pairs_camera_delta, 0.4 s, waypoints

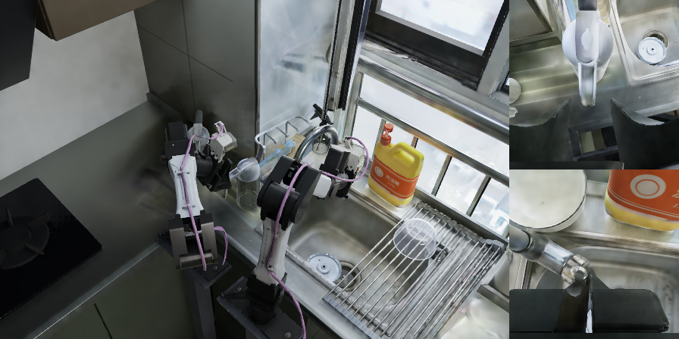R 276 54 1428, 51 -7 85, 80 41 -45, 0. L -87 26 1330, 69 9 72, 54 60 -59, 50. Camera 1126, 0 -70 -71

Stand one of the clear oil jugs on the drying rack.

R: position x=-2 y=-25 z=+1 rotation rx=+3.4 ry=-0.7 rz=-1.4 | L: position x=+15 y=+11 z=+32 rotation rx=+0.1 ry=+0.8 rz=+1.0 grip=-1
